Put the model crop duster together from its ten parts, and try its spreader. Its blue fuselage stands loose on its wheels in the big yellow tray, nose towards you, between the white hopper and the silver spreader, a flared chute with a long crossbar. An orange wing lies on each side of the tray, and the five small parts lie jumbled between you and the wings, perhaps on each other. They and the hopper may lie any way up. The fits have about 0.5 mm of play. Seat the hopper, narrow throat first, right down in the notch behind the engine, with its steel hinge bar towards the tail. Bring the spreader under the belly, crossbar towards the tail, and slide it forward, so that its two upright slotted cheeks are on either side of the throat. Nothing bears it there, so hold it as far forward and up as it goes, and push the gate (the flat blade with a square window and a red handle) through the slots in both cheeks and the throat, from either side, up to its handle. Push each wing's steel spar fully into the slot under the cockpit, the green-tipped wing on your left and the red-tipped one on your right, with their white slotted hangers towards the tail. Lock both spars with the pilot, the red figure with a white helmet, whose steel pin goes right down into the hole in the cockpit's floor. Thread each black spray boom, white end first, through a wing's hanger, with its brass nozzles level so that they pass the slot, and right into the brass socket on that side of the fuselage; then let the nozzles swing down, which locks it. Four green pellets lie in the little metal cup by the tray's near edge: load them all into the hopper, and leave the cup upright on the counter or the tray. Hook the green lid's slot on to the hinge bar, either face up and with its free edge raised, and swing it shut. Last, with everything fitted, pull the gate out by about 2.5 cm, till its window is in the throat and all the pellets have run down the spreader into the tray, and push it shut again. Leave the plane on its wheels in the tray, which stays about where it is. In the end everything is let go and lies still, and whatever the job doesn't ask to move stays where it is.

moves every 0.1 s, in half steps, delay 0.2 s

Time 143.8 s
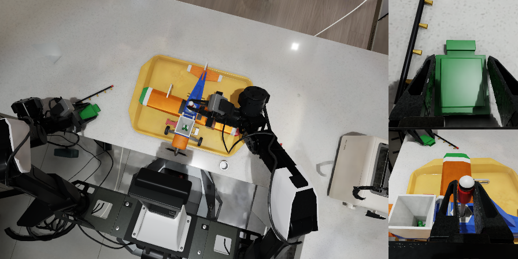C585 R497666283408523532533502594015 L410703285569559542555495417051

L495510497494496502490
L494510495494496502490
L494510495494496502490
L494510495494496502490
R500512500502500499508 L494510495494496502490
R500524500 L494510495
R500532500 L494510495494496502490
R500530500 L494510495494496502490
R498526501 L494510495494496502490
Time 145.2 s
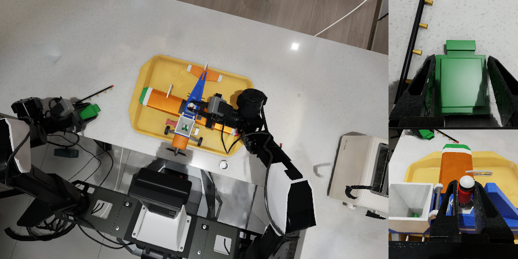C585 R497672283408523532533501594015 L410703285569559542555495417051

R498514501 L494510495494496502490
R497508499 L494510495494496502490
R499508498 L494510495
R500506500 L494510495
R498506501 L494510495
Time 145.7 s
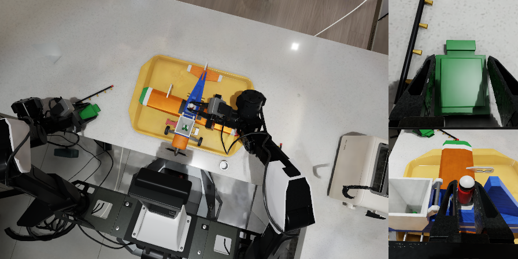C585 R497674283408522532533500594015 L410703285569559542555495417051

R498506501 L494510495494496502490
R498506501 L494510495494496502490
R500506500 L494510495
R498504501 L495510497
R498504501 L494510495494496502490
R500504500 L494510495
R499504498 L494510495
R500504500 L494510495
L494510495
L494510495
L494510495
R500504500498500501514 L494510495
R500504500500500500505 L494510495
R499504498 L494510495
R500506500 L494510495
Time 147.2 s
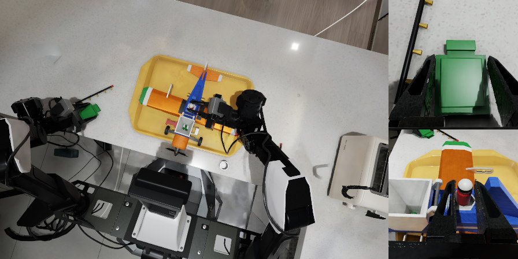C585 R497674283408522532533500595022 L410703285569559542556495417051

R501506497 L494510495
R499504498 L494510495
R499504498 L494510495
R509500495 L494510495
R515496493 L494510495
R520494491 L494510495
R521490493 L494510495
R519488494 L494510495
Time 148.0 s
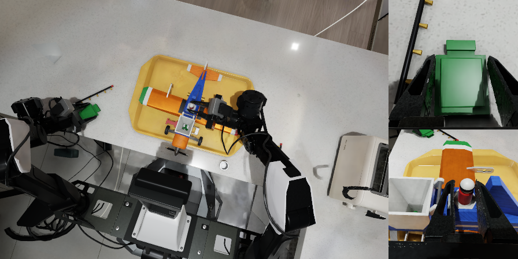C585 R498674283408522532533500594020 L410703285569559542556495417051

R519486494 L494510495
R519484494 L494510495
R515484495 L494510495
R508482498 L494510495
R504484499 L494510495
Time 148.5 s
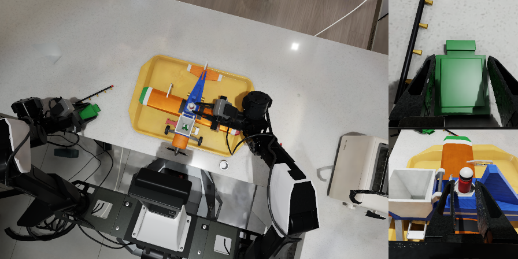C585 R502674282408524532533501594020 L410703285569559542556495417051

R501482497 L494510495
R500474500506498505500 L494510495
R500472500508498504500 L494510495
R500476500508498504500 L494510495
R500482500 L494510495
